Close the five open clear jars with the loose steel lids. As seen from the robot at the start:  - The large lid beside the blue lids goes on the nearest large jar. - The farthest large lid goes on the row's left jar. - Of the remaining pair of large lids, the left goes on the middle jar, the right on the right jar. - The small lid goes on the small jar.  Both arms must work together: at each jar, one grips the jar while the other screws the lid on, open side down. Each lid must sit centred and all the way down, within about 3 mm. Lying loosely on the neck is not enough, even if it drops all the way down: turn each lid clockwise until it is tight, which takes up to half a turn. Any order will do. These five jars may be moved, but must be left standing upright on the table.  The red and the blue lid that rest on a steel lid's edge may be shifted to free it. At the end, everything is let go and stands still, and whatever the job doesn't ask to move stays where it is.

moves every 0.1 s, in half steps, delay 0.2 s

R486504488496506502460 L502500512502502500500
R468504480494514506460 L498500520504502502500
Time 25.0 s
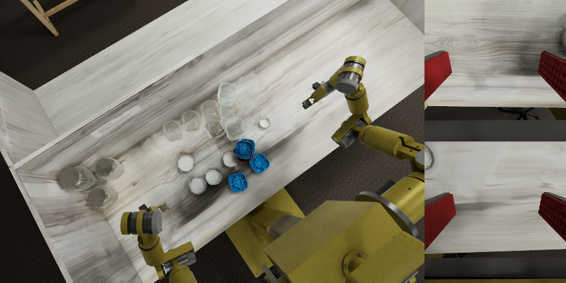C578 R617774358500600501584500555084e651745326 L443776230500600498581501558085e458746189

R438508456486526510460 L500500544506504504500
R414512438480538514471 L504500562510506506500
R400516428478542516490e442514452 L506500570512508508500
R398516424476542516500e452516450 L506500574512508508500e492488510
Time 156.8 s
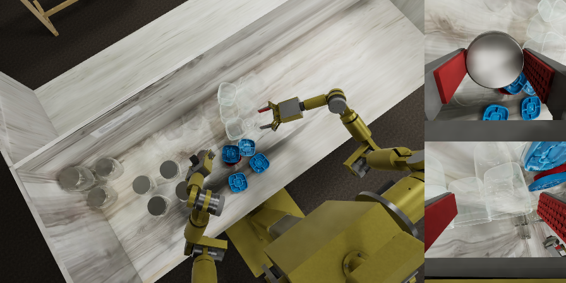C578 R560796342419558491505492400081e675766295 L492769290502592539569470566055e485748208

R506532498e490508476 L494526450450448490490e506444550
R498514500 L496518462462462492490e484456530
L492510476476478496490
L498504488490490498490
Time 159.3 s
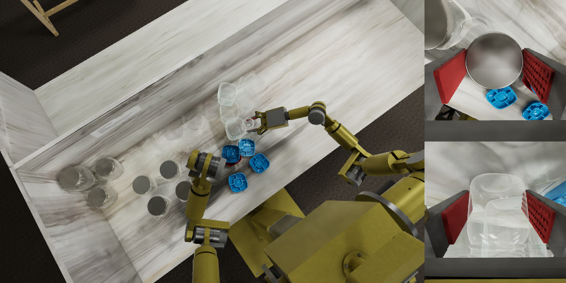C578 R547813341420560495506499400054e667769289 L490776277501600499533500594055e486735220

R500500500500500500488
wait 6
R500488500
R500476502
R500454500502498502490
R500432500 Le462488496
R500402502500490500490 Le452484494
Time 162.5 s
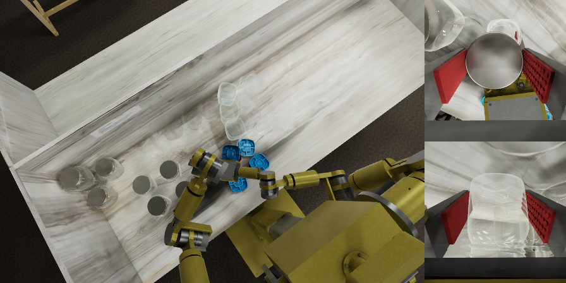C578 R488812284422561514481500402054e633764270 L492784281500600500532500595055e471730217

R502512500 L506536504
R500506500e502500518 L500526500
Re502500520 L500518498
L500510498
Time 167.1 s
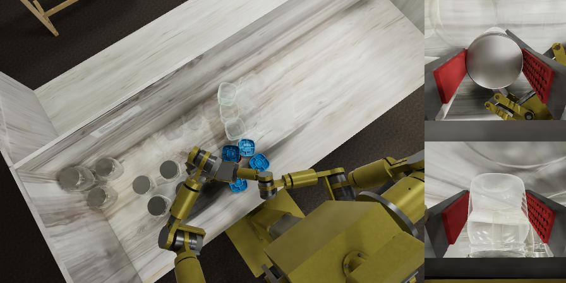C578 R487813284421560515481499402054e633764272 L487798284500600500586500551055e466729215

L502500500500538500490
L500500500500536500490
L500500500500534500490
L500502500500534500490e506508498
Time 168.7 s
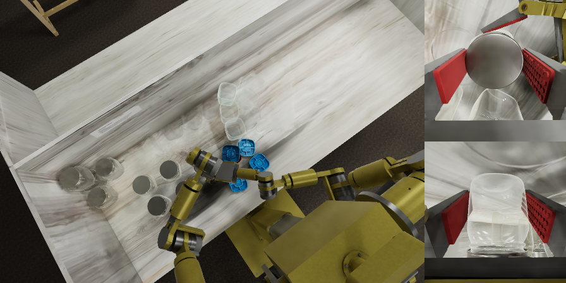C578 R487813284421560515481499402054e633764272 L488800284500600500584500446055e466730214

L500500500500534500490
L498500500500536502490
L500502500500536500490e508508500
L500500500500534500490e512512500
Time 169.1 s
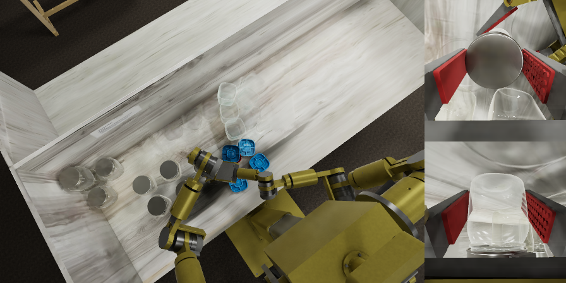C578 R487813284421560515481499402054e633764272 L488800284500600500565501424055e466730214

L502502500500534500490
L500500500500534500490
L500500500500534500490
L500500500500536500490e506506500
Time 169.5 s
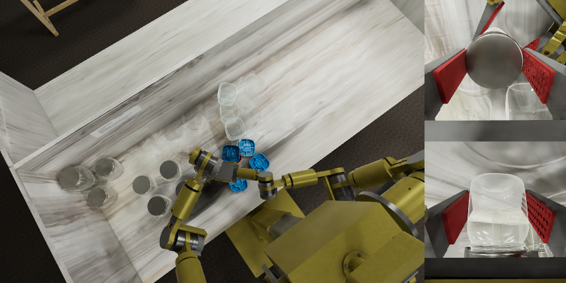C578 R487813284421560515481499402054e633764272 L488800284500600500542501409055e467731214

L498498500500536500490e510510500
L500500500500536500490
L500500500500536500490
L500500500500500500490
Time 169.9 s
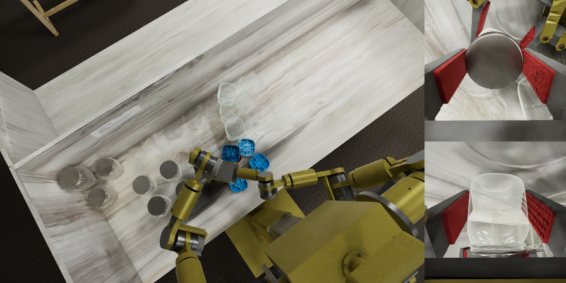C578 R487813284421560515481500402054e633764272 L488800284500600500521500402055e467731214

L500500500500500500490
L502500500500508500490
hold
hold
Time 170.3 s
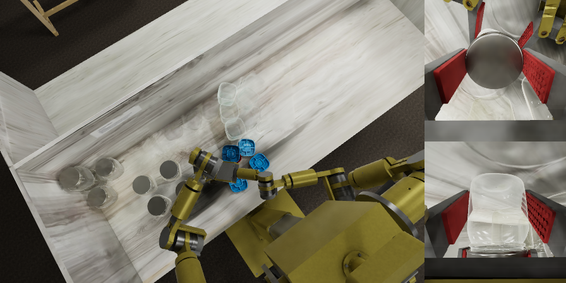C578 R487813284421560515482500402054e633764272 L488800284500600500513500401055e467731214

hold
R500500500500500500530 L500500500500502500529
R500500500500500500530 L500500500500502500529
R500500500500500500526 L498500500500500500525
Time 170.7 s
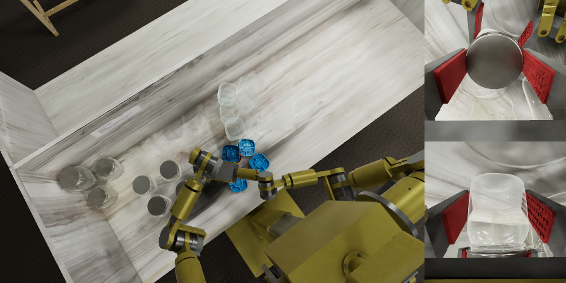C578 R487813284421560515481500402057e633764272 L488800284500600500511500401058e466730214

R500498500500500500510 L498500500500500500508
hold
hold
hold
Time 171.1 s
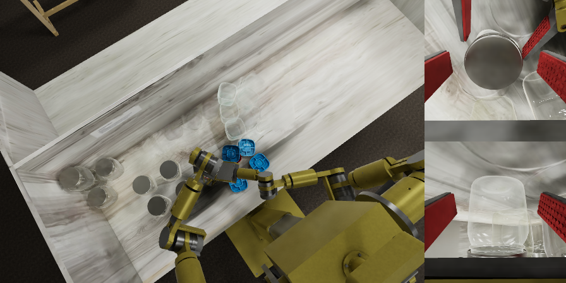C578 R487813284422560515481500402082e634764272 L488800284500600500511500401083e466730214

hold
R508498498
R516494496
R530486494 L500494500
R542476492 L500486500e512506502
R550470490 L500470502e514502506
R552464488 L504458502
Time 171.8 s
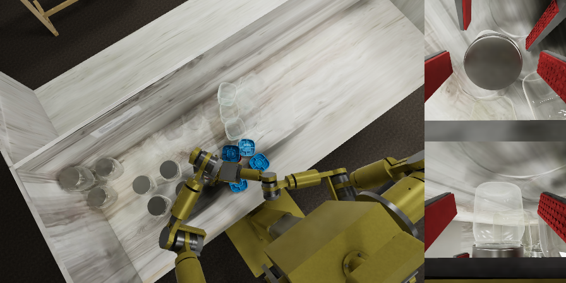C578 R494811283422561515481500402082e638766272 L487799284499600500510500401083e467730215

R540472490 L502442502
R528482494e524508478 L500430502
R514492498e512504478 L500444504
R504498498 L500462502
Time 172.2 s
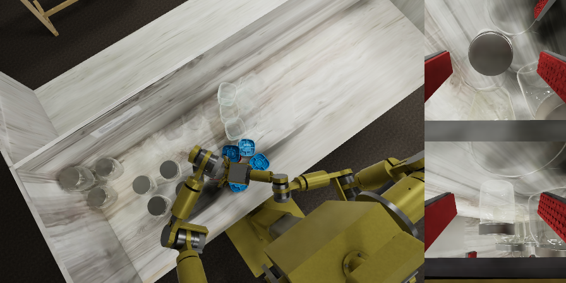C578 R501806281422561515481500402082e644768271 L488790283500600499510499401083e468728216

L500482500
L500496502
L500500500
hold
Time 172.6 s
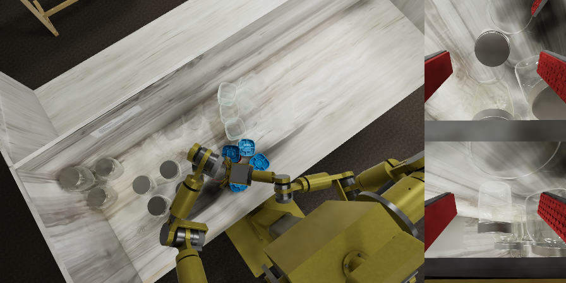C578 R503805281422561514482500402082e645769269 L488784283500600500510500401083e468725218

hold
hold
hold
hold
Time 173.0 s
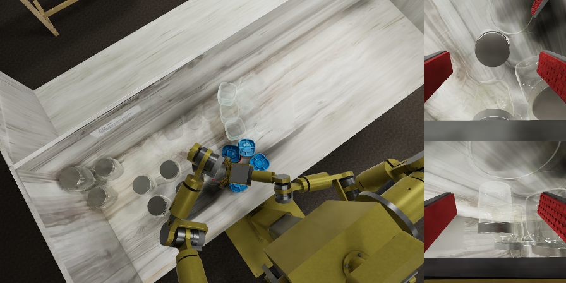C578 R503805281422561514482500402082e645769269 L488784283500600500510500401083e468725218

hold
hold
hold
hold
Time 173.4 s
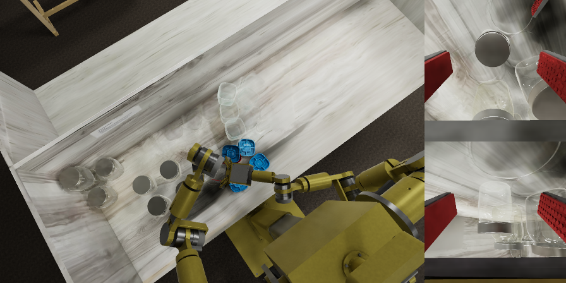C578 R503805281422561514482500402082e645769269 L488784283500600500510500401083e468725218

hold
hold
hold
hold
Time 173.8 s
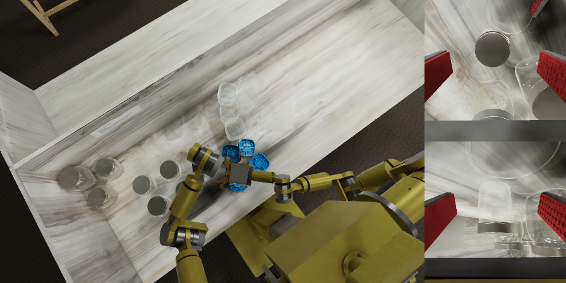C578 R503805281422561514482500402082e645769269 L488784283500600500510500401083e468725218

done
